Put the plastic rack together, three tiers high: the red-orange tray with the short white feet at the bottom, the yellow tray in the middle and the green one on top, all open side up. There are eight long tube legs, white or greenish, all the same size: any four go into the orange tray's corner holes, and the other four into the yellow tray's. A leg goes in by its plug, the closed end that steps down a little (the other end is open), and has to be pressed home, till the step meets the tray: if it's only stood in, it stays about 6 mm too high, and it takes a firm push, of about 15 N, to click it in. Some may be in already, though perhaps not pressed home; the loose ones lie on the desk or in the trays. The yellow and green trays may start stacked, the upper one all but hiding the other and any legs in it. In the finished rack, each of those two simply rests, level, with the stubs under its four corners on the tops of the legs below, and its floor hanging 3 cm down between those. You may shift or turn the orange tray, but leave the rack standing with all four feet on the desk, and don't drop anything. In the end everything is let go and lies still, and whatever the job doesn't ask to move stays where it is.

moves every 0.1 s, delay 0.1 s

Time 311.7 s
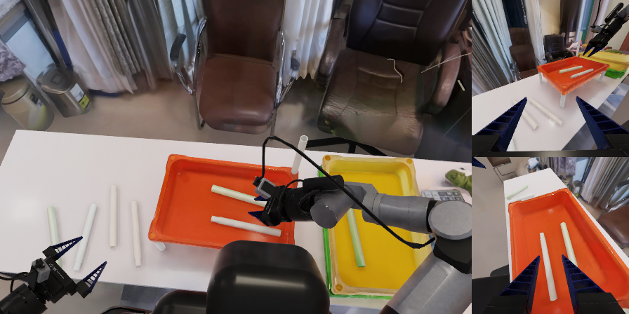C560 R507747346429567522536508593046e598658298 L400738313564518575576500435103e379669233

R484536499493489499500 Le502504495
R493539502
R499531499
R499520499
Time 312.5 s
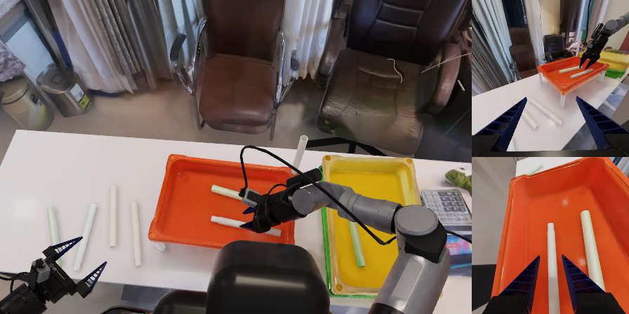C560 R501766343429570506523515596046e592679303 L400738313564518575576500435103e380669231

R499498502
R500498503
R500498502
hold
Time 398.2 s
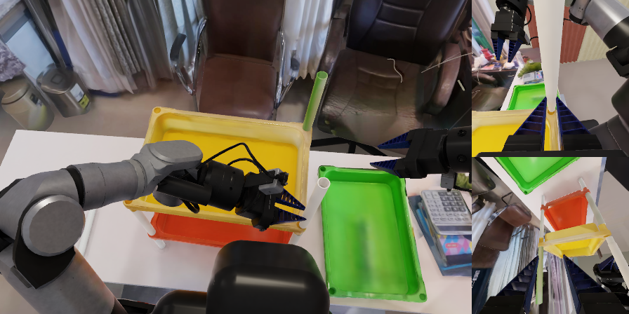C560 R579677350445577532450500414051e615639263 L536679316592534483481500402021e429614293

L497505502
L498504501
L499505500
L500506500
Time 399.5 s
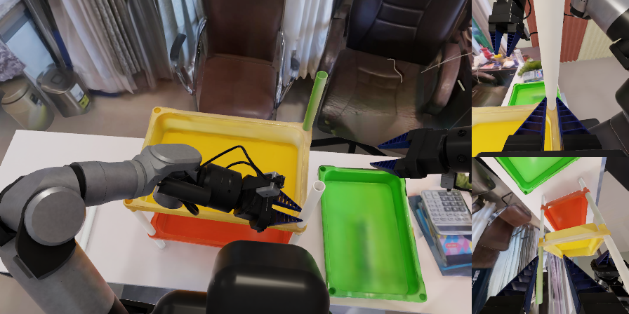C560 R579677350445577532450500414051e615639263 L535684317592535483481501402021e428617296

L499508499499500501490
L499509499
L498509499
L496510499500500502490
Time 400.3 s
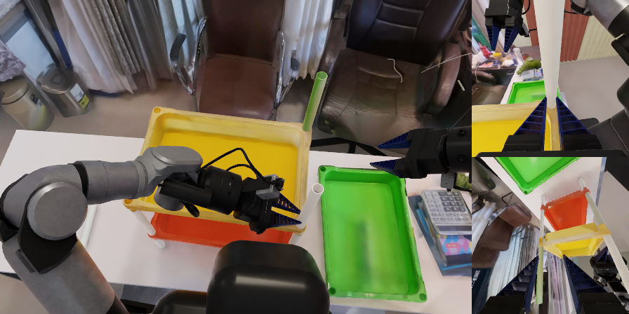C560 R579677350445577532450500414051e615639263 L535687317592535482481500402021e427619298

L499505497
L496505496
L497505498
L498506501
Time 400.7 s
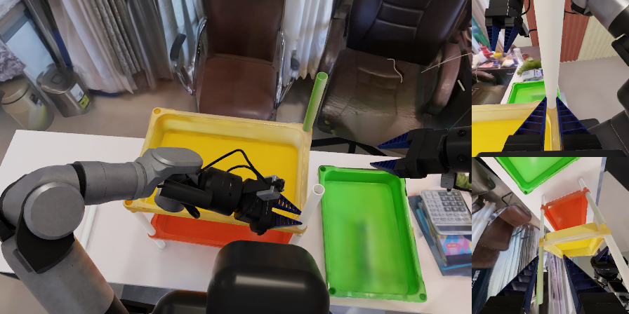C560 R579677350445577532450500414051e615639263 L535687316592535483482500402021e426620298

L498506501
L498505501
L498505500
L498506500
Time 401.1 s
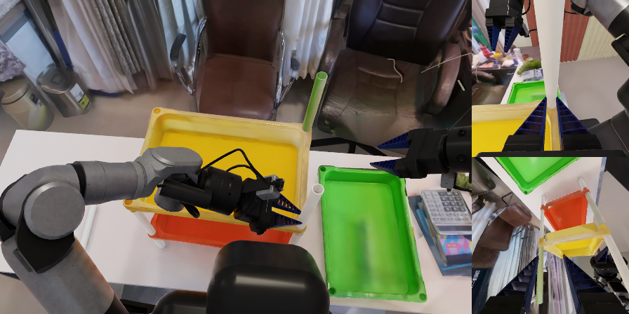C560 R579677350445577532450500414051e615639263 L535687316592535483482500402021e426620299

L498506500
L498505500
L498505500
L499505500
L499505500
L498505500
L498505500
L499505500
L499505500
L499502500
L500499500500500500490
L500500500500500500532
L500500500500500500532
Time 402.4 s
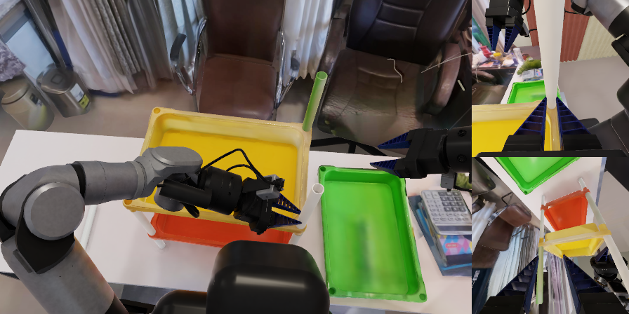C560 R579677350445577532450500414051e615639263 L535686316592535483482500402024e426620298

L500500500500500500524
L500501500500500500505
hold
hold
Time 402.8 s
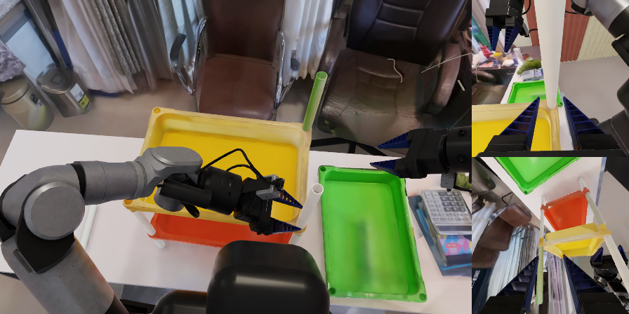C560 R579677350445577532450500414051e615639263 L535687316592535483482500402051e426620298

hold
L493497501
L485494502
L471488505
L461485506
L474484505500499501495
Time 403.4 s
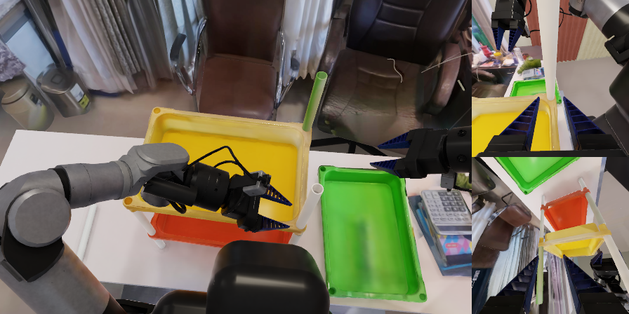C560 R579677350445577532450500414051e615639263 L526684317592535482481499402051e422618294

L491485503499498502495
L492477497498497504500
L486469495496494507500
L473468488495491510500
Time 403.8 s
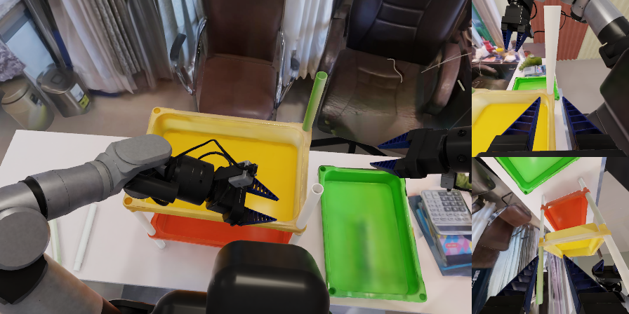C560 R579677350445577532450500414051e615639263 L519674317590541486487493401047e417613281

L462473484494489513500
L451487481492487515500
L443500482492485516500
L440512485493485515500e492502449
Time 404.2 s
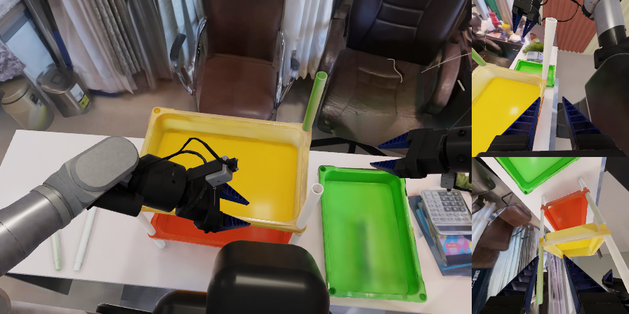C560 R579677350445577532450500414051e615639263 L502668312582557495506482402047e415608261

L440518488494486513500e496504458
L442523491493486511500
L441527494493485512500
L442530496493486511500
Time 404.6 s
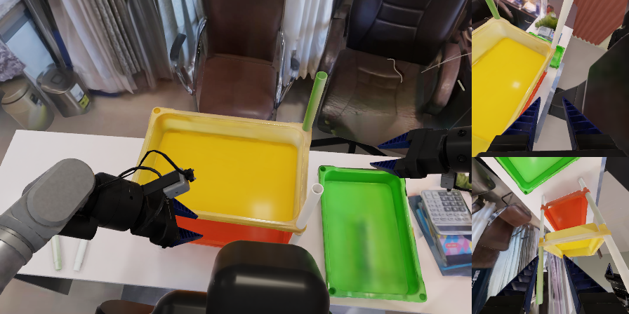C560 R579677350445577532450500414051e615639263 L476677308569572505531477408047e414608245

L443531498494486510500
L444533501494486510500
L445534503494487510500
L445536505494487509500e494500512
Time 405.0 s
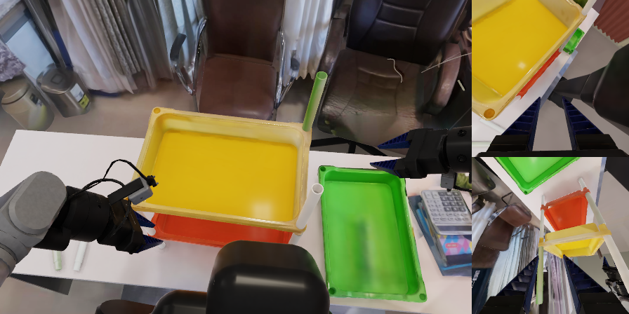C560 R579677350445577532450500414051e615639263 L452690309555583511552476418047e417607242

L445536507495486509500e491501516
L447537508495486508500
L447538508494486508500
L448539509494487508500
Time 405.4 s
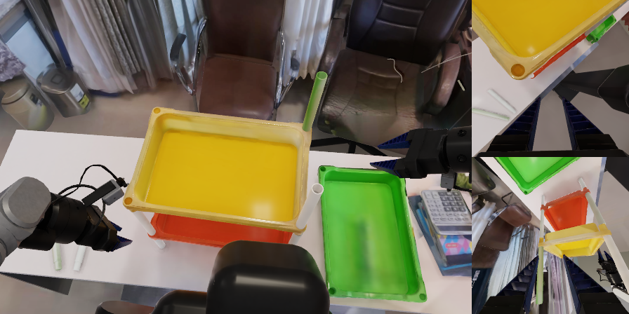C560 R579677350445577532450500414051e615639263 L429706313541590514570479431047e414608250

L448540511494487508500
L449541512494486507500
L449541513494487507500
L450541513494487507500
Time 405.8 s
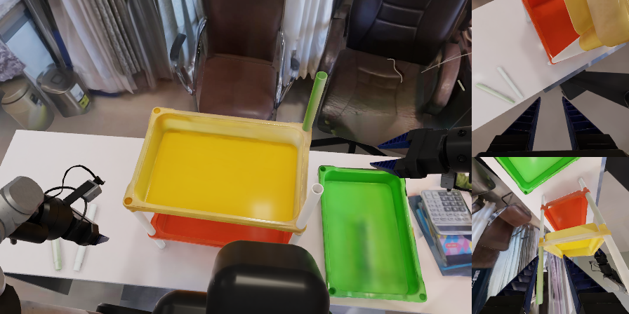C560 R579677350445577532450500414051e615639263 L408723318527595513584483448047e409612265

L451542514495487507500
L452543515495487507500e486529542
L453544515494487507500e488534542
L456545514494487507500
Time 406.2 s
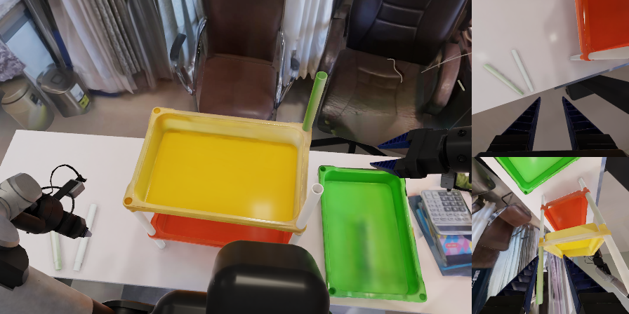C560 R579677350445577532450500414051e615639263 L386743326514599509594490469047e402625284

L459546514494487507500
L462546512494488506500
L465546511494488506500
L472551507495490505500
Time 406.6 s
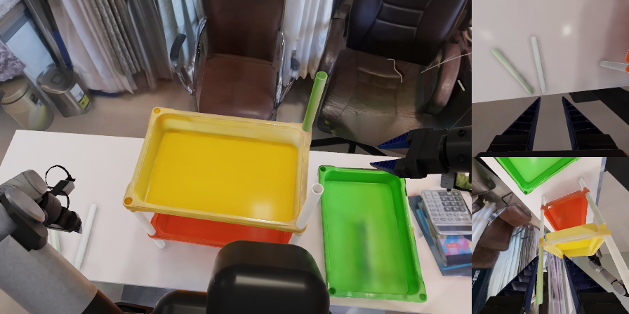C560 R579677350445577532450500414051e615639263 L372759332504600504599496485047e399641297

L478557503497493504500
L486553499498496502500
L493547499
L497532499
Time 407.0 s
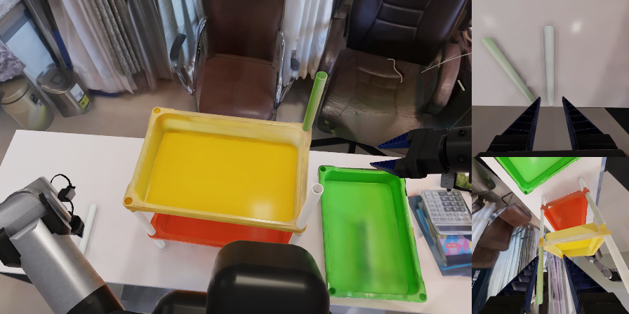C560 R579677350445577532450500414051e615639263 L365781334500600500600500494047e399662305

L498520499
L499509501
L500503500
hold
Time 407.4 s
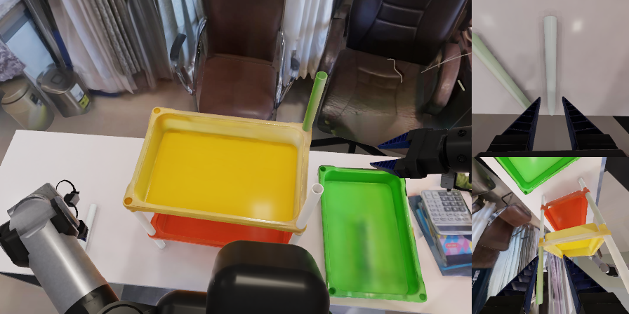C560 R579677350445577532450500414051e615639263 L365788333500600500600500494046e399670306

hold
L500507502
L500514503
L501518502
L500519501
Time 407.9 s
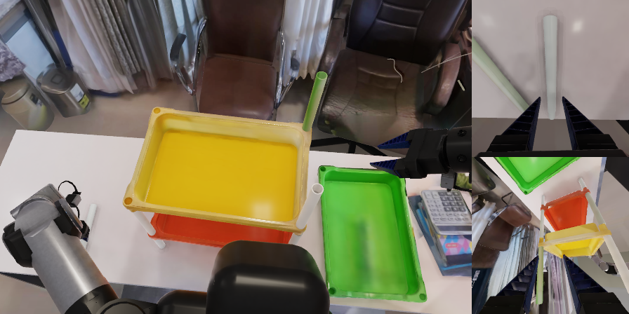C560 R579677350445577532450500414051e615639263 L365792334500600500600500494046e399674306

L500516500
L500513500
L500507500500500500460
L500503500500500500460
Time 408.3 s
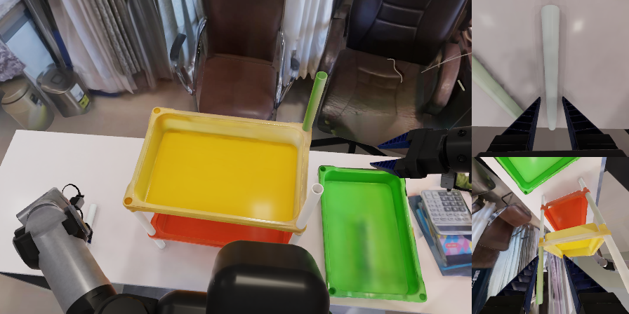C560 R579677350445577532450500414051e615639263 L365798334500600500600500494039e400681306

L500501500500500500469
L501501500500500500479
L501501500500500500479
L501501500500500500479
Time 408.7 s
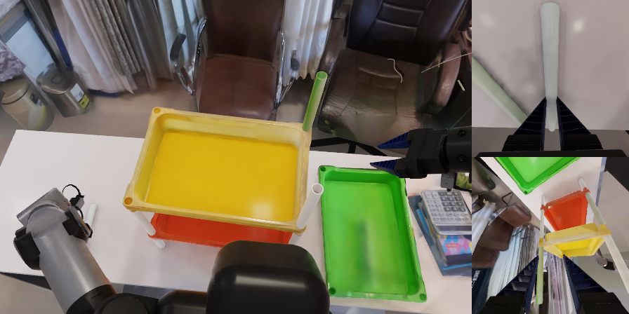C560 R579677350445577532450500414051e615639263 L365799334500600500600500494022e400681306

L501495500
L501489500
L499480500
L497474500
L498478501
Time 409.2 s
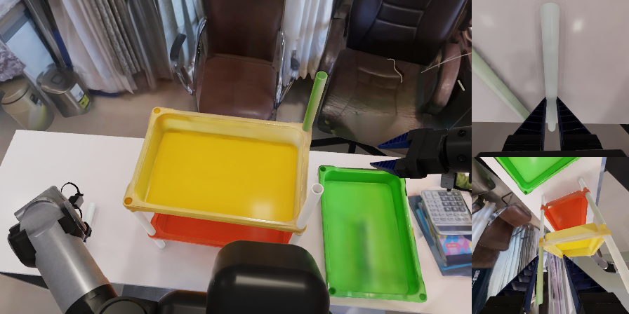C560 R579677350445577532450500414051e615639263 L365793334500600500600500494021e400676306

L499483501
L499491500
L498497500
L498499499
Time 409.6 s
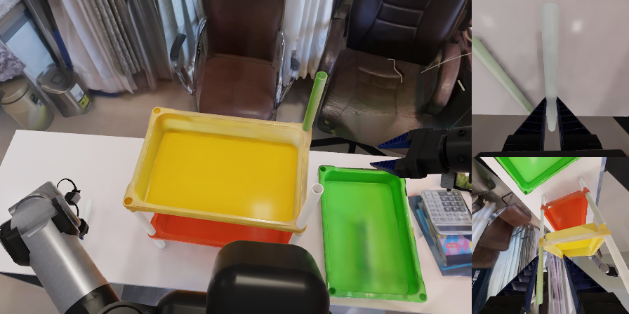C560 R579677350445577532450500414051e615639263 L365788334500600500600500494021e400670306

L498499499
L498499499
L498499500
L498499500
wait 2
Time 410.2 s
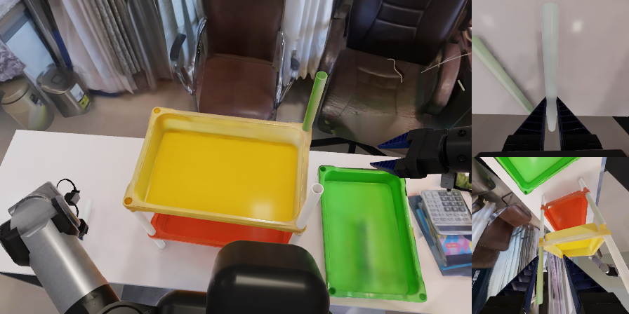C560 R579677350445577532450500414051e615639263 L365788334500600500600500494021e399669306

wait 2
L500493500
L500487500
L503472506506503497490
L507460510511506495490
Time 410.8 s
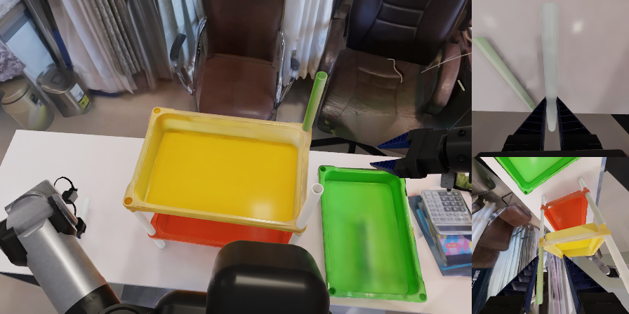C560 R579677350445577532450500414051e615639263 L365783335500600502600500493021e398665304

L513450518516508493490
L520444525519511491490
L522444528520510491490
L524447528519510491490
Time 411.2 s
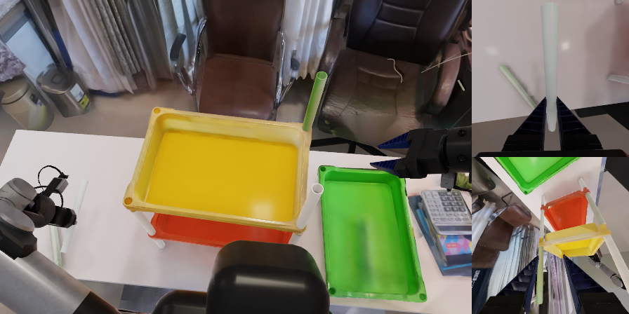C560 R579677350445577532450500414051e615639263 L369762342512596524598493479021e390648290

L524451526516510492490
L522455525515508493490
L524454527515509492490
L527452528515510492490
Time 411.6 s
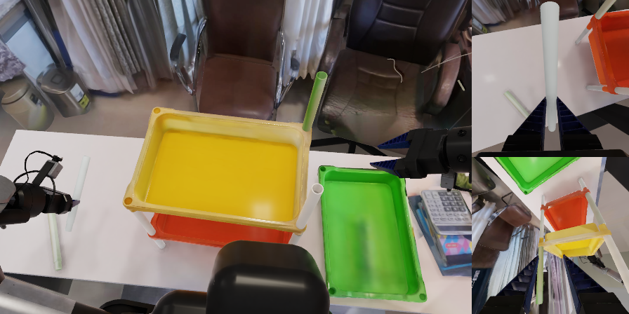C560 R579677350445577532450500414051e615639263 L379742352528586542592488464022e385643276

L527448531517509492490
L527447530516509492490
L528447530516510493490
L530448531516510492490
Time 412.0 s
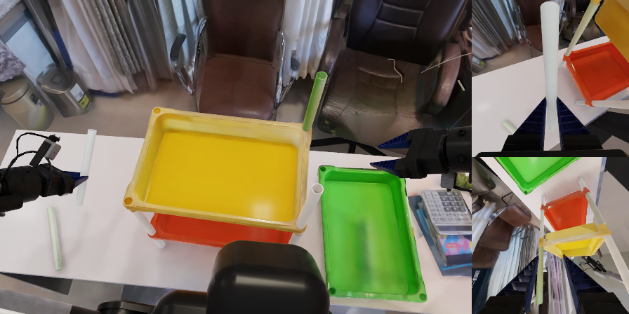C560 R579677350445577532450500414051e615639263 L391721364545570555584486448022e384643272

L528454527514509492490
L525458525512507493490e493518497
L521463520511505494490e491528498
L522471518509506495490
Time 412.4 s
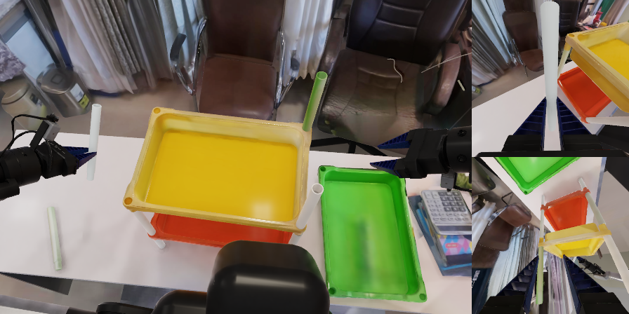C560 R579677350445577532450500414051e615639263 L401705373558555560577488437022e381650272

L523466520510506494490
L532457526513508492490
L538450530515510490490
L541452530515510489490
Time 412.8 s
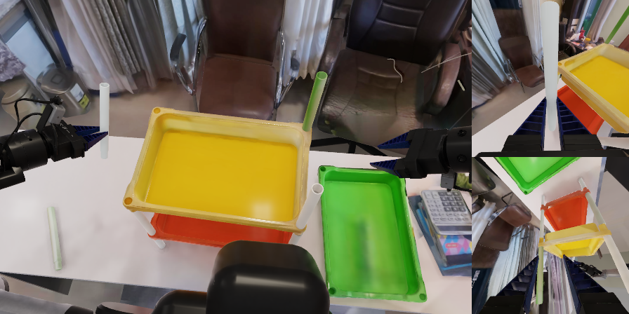C560 R579677350445577532450500414051e615639263 L413690382570539560568490427022e380663277

L541453531515510489490
L544459530515510489490
L547462530516510487490
L539479523512508489490
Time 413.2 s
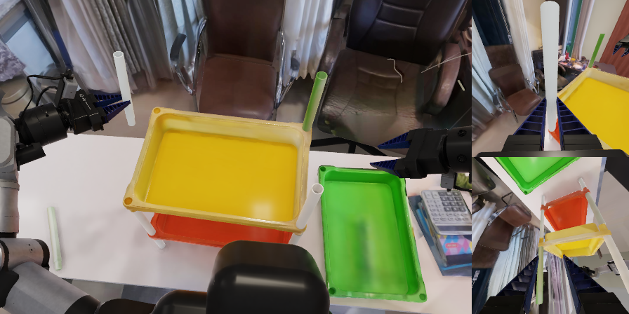C560 R579677350445577532450500414051e615639263 L432673394583513554555496417022e388673293

L529493517508505492490
L516500509504502497490
L508501504
L502500502
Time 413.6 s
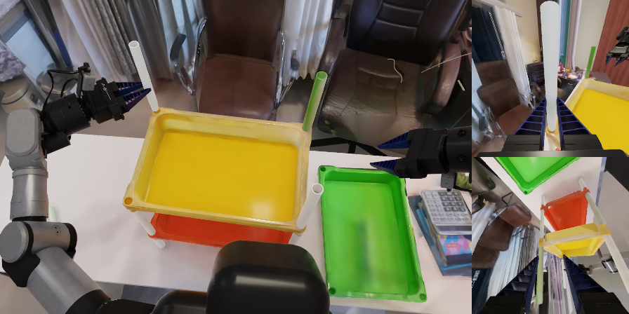C560 R579677350445577532450500414051e615639263 L443670400587501549549499413022e395678302

hold
hold
hold
L499504501501500499490
L497509502
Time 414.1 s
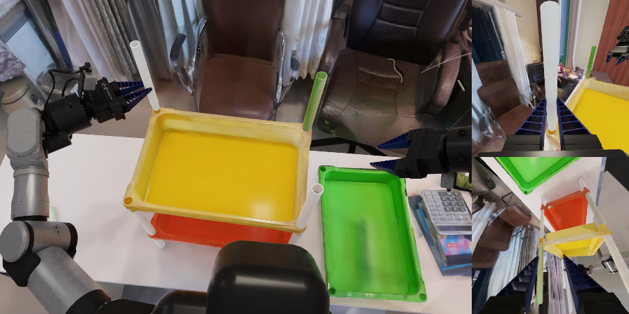C560 R579677350445577532450500414051e615639263 L444671400587500549549500413022e396678302

L497509501
L498505500
L500505499
L500506499
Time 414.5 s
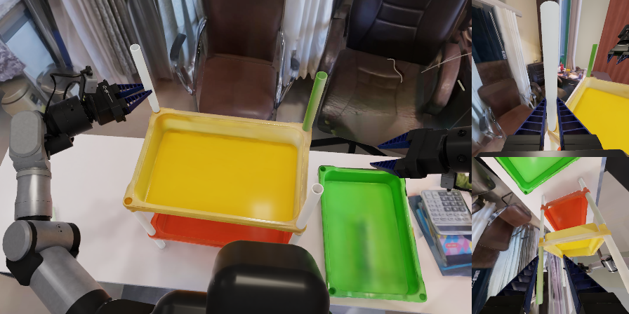C560 R579677350445577532450500414051e615639263 L443674401587500549549500413022e397679302

L500507500
L500507500
L500504500
hold
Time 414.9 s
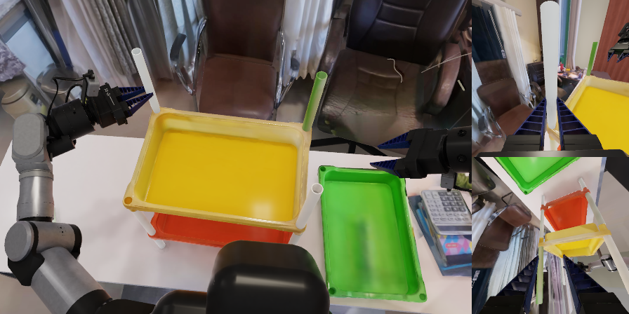C560 R579677350445577532450500414051e615639263 L443676400587500549549500413022e397681302

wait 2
L499504500
L499507500
L499510500
L499511499
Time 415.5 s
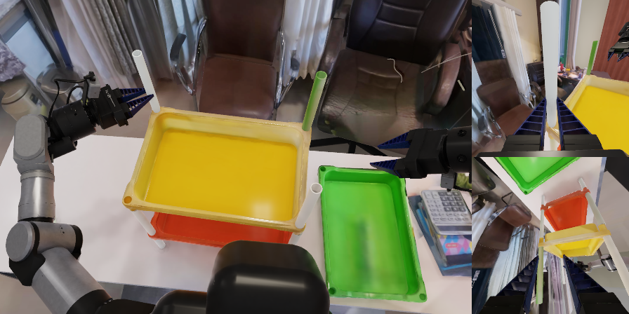C560 R579677350445577532450500414051e615639263 L443678401587499549549500413022e397682302

L498511498499500501490
L498514498
L497513500
L497513502
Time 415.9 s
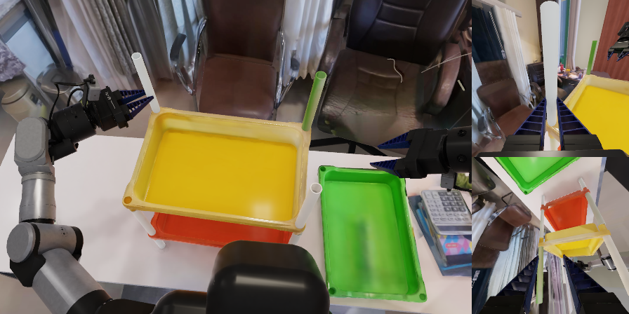C560 R579677350445577532450500414051e615639263 L443679400587498549549500413022e397683302

L500508503
L503509502
L503509499
L502509496
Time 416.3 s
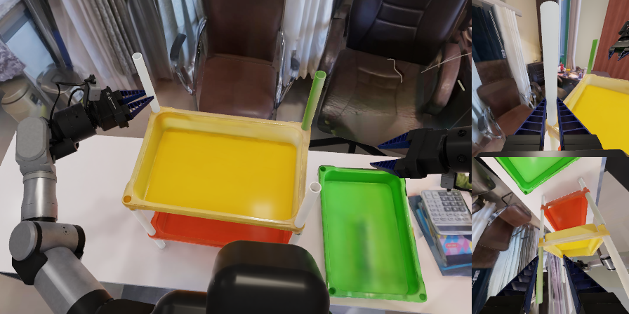C560 R579677350445577532450500414051e615639263 L443680401587498549549500413022e398683303

L499509497
L498509500
L498509500
L499509500
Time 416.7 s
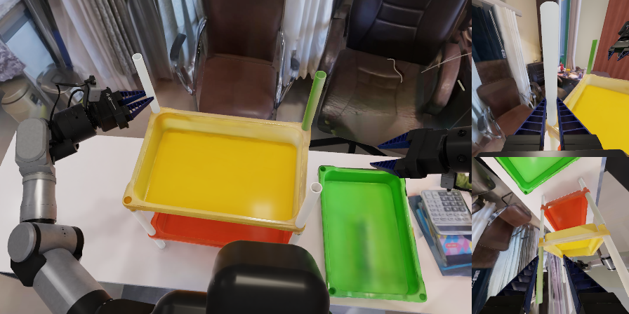C560 R579677350445577532450500414051e615639263 L443680400587498549549500413022e397683302

L500509500
L500509500
L500509500
L500509500
L500509500
L500509500
L500509500
L500509500
L500509500
L500509500
L500509500
L500503500
L500498500500500500490
L501499499
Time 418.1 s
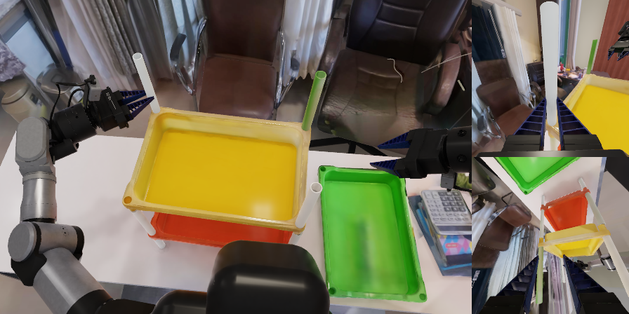C560 R579677350445577532450500414051e615639263 L443680400587499549549500413022e397683302

L503500498
L503500497
L503500497
L501500498
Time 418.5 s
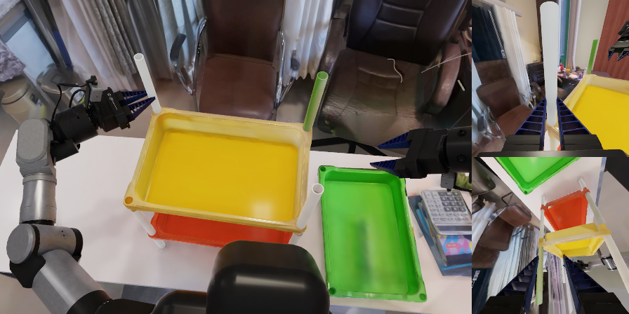C560 R579677350445577532450500414051e615639263 L444680400587498549549500413022e396683301

hold
hold
hold
L500500500500500500531
L500500501500500500531
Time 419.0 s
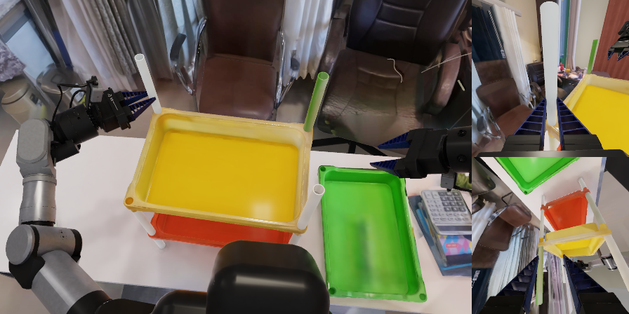C560 R579677350445577532450500414051e615639263 L444680400587498549549500413024e396683301

L493500497500500500524
L487500493500500500505
L473500485
L463500478
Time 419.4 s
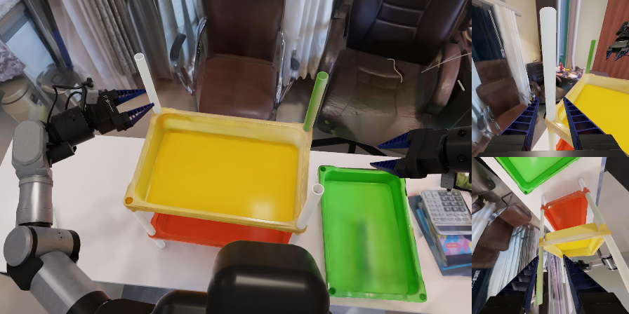C560 R579677350445577532450500414051e615639263 L440680397587498549549500413051e395683300

L470500483498499500495
L484500490495499501495
L481507483490498502500
L472516474486497503500
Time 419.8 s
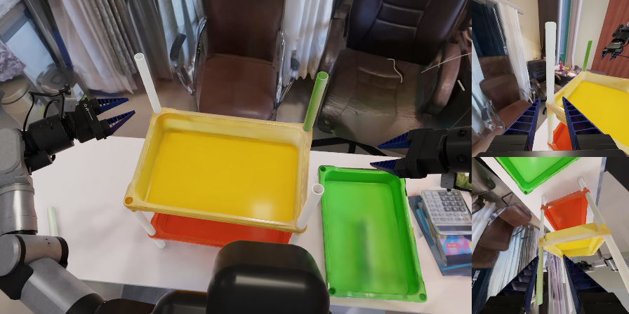C560 R579677350445577532450500414051e615639263 L429681391587502550550495413047e390680294

L464528468484495505500
L461535464483494506500
L460540464483493506500
L460541466484492507500
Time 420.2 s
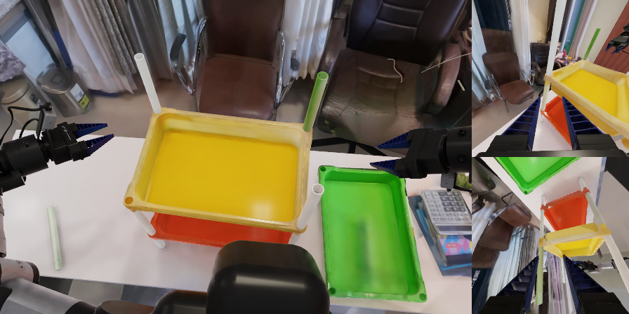C560 R579677350445577532450500414051e615639263 L413692378582521554557480421047e382675281

L460543466484491508500e491475471
L461543466484490508500e494472475
L461548466483489509500
L461546467484489509500
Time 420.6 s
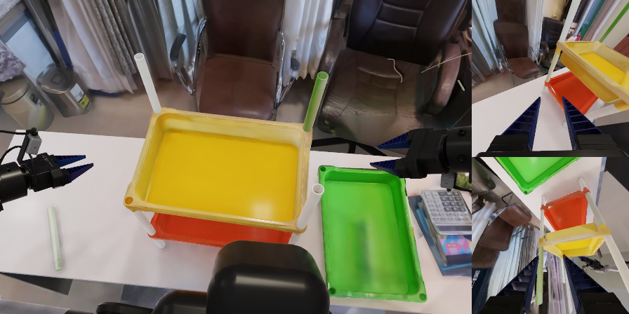C560 R579677350445577532450500414051e615639263 L396710364570542557570471435047e378665270

L462546467484488509500
L462546467484486509500
L463548466483485509500
L462548466483484510500
